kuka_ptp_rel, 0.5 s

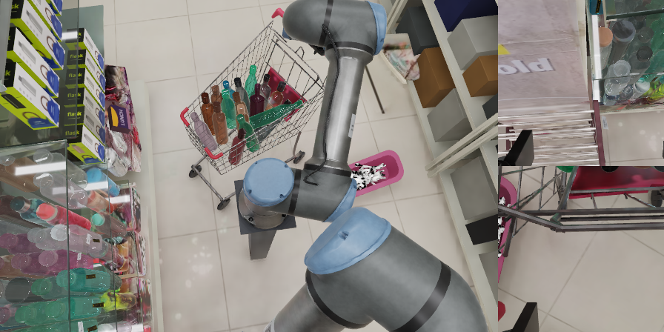R joints -199 -159 -72 -39 90 -143, -365 -908 -244, 1 1 -100, 55 -84 0, 87. L joints -46 -53 -110 -85 71 41, 371 303 436, 48 0 -88, -3 -100 -2, 88. Camera 78 -1 1015, -5 -35 -94, -99 13 0

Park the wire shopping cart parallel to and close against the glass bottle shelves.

R: PTP_REL {A1 0.05, A2 -0.11, A3 0.61, A4 -0.43, A5 0.01, A6 -0.18}
R: GRIP(87.5)
